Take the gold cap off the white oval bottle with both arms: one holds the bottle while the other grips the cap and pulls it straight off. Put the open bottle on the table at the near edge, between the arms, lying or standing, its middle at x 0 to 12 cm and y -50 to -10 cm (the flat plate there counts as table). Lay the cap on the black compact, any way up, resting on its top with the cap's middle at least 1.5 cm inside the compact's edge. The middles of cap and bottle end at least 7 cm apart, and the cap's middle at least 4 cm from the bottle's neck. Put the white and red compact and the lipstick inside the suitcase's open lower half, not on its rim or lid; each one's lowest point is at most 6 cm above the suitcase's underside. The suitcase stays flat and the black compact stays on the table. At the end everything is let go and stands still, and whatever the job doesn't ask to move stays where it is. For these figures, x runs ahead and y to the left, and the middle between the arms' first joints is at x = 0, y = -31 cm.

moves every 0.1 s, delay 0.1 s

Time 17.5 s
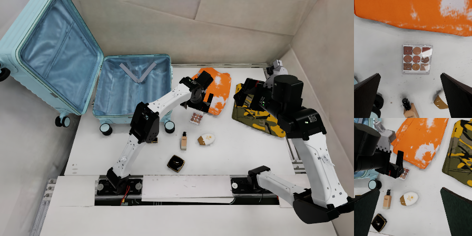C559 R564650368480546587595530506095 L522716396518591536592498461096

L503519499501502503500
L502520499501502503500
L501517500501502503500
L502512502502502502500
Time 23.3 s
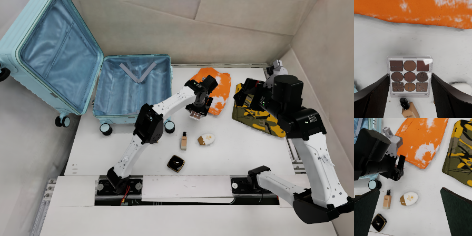C559 R564650368480546587595530506095 L524719393513593534590503457062

L502486503502499497490
L502486503502499497490
L502486503502499497490
L502486503502499497490
L502486503502499497490
L502486503502499497490
L502486503502499497490
L501487503502499497490
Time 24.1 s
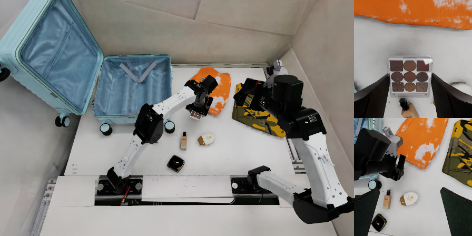C559 R564650368480546587595530506095 L525719393514593534590503457062

L501488503502500497490
L500490501
L500490501
L500491501
L500490501
L500490501
L500490501
L500490501
L500490501
L500491501
L501491501
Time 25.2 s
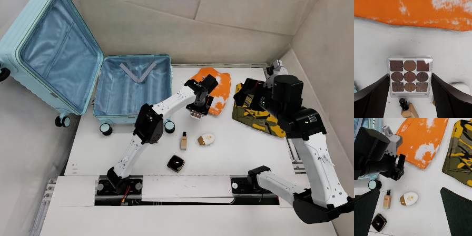C559 R564650368480546587595530506095 L525718393514593535590502457063

L501492500
L501495500
L501497500
L501497500
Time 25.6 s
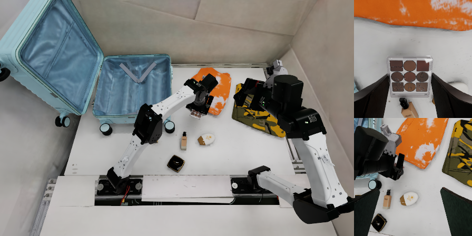C559 R564650368480546587595530506095 L525717393515592536590502457063

L501497500
L501497500
L501497500
L501497500
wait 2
L500502499
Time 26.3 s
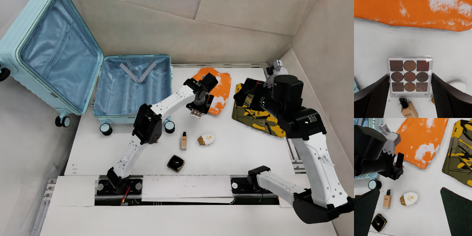C559 R564650368480546587595530506095 L525715394516592537590501457063

L500503499
L500503499
L491493502499499500490
L481483504
L469470508499497501490
L457460511499495501490
L452456513498493502490
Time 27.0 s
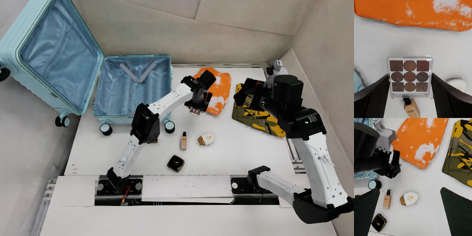C559 R564650368480546587595530506095 L522711395517591538591500459062

L453457512498493501490
L456461509498494502490
L456469504496495503490
L457475502495495503490
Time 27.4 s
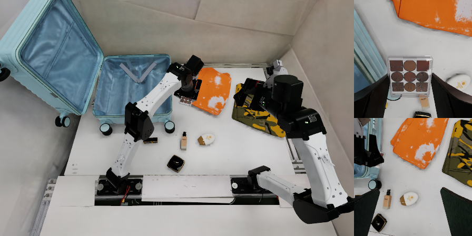C559 R564650368480546587595530506095 L509696402515590541595500468063

L457478503495495503490
L456488505495495503490
L454495506494495504490
L454509507494496504490
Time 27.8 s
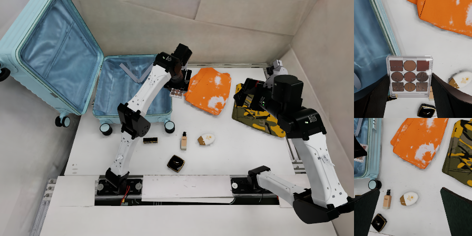C559 R564650368480546587595530506095 L498686405512589543597499475062

L454514507494496503490
L456518507496496502490
L461516513499496500490
L465519517501496499490
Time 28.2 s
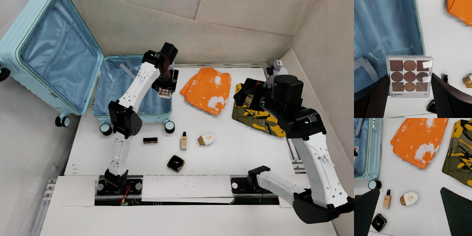C559 R564650368480546587595530506095 L482689406506592538598501482062

L466522519501496499490
L466526519501496499490
L465527519501496499490
L466527519501496499490
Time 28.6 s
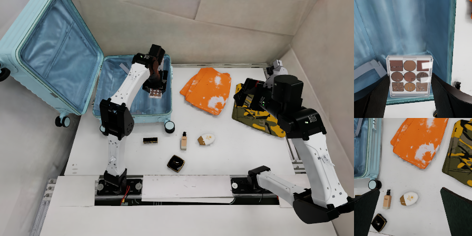C559 R564650368480546587595530506095 L470695410503592538599501488063

L466526519501497499490
L467527518501497499490
L467528516501497499490
L467530515501496499490
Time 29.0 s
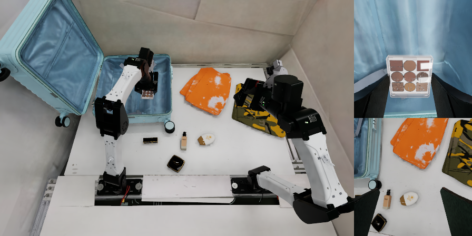C559 R564650368480546587595530506095 L459702414501592539600502495063

L467530516501496499490
L468531516501496499490
L469533516501497500490
L480528511
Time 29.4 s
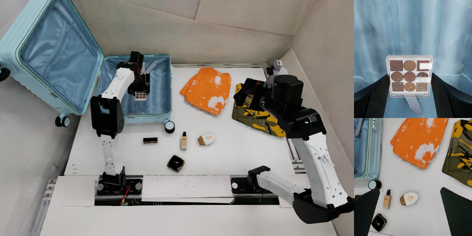C559 R564650368480546587595530506095 L448709418498592540600501501063

L484532509
L488535508498501499490
L487539506
L488535504497500499490
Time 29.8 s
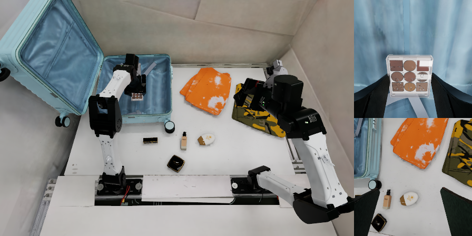C559 R564650368480546587595530506095 L443713420498590543600501503063

L491536503496500500490
L496537502496501500490
L498538501495502500490
L498539500495502500490
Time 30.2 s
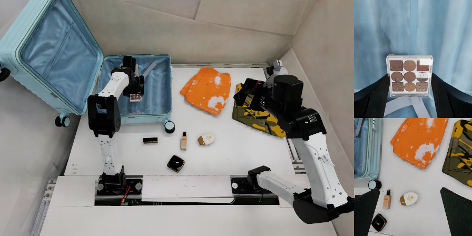C559 R564650368480546587595530506095 L441716421497590544600501504063

L498538499494501500490
L497538499494501500490
L497537499494501500490
L497538498494501500490
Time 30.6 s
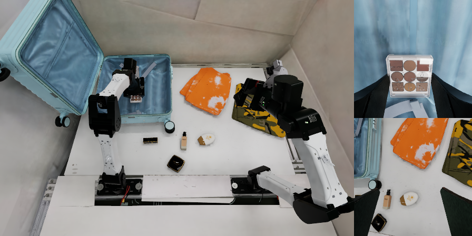C559 R564650368480546587595530506095 L441719422498589545600501504063

L497535497494501500490
L497532497494501500490
L497529497494501500490
L497528496494501500490
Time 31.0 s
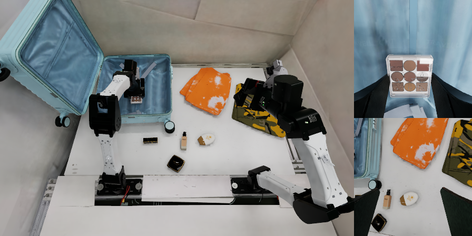C559 R564650368480546587595530506095 L441721422498589545600501503063

L497529496493501500490
L497529495493500500490
L497528495493500500490
L497528495493500500490
L497528495493500500490
L497528495493500500490
L497528495493500500490
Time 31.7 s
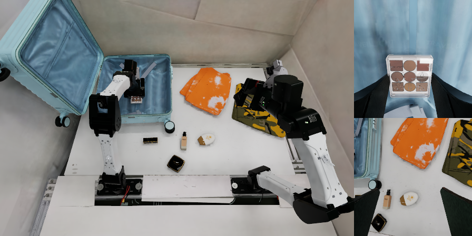C559 R564650368480546587595530506095 L441722422498589545600501503063

L497526495494501500490
L498518496495501499490
L499507498
hold
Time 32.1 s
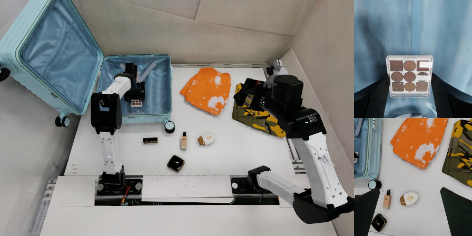C559 R564650368480546587595530506095 L440728421498592539600501504063

hold
hold
hold
R494511499500496499500 L501499501500500500515
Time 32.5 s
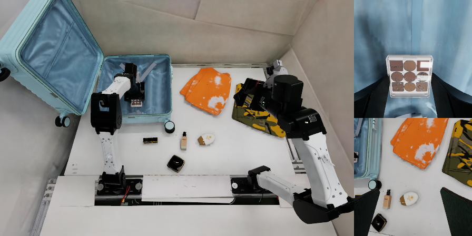C559 R564650368480546587595530506095 L440728421498592539600501503063

R488522498500491497500 L500499501500500500515
R484529497500484495500 L501486499500500500513
R480526497502478493500 L500473497
R480516499504475493500 L503461489500503501500
